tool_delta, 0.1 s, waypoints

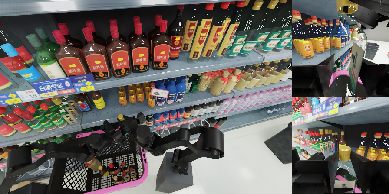R -134 559 335, -72 0 70, 70 0 72, 23. L -127 656 349, 69 2 72, 72 -1 -69, 41. Camera 736, 0 75 66, 100 0 0

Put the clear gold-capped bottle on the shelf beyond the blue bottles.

R500501500499500500477 L502500500501502500532
